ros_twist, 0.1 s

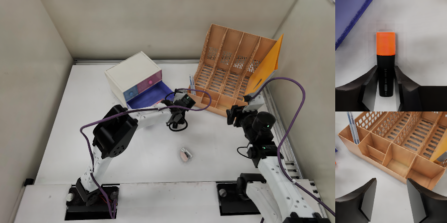R 306 -291 169, 96 13 -26, 13 -99 -1, 50. L 351 -50 18, 56 -10 -82, -18 -98 -1, 26. Camera -109 11 856, 52 -2 -86, -2 -100 1

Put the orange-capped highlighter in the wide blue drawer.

right_twist: {linear: {x: 0.000, y: 0.000, z: 0.000}, angular: {x: 0.00, y: 0.00, z: 0.00}}
right_gripper: {position: 0.050}
left_twist: {linear: {x: 0.003, y: 0.014, z: 0.021}, angular: {x: -0.01, y: 0.06, z: 0.00}}
left_gripper: {position: 0.000}
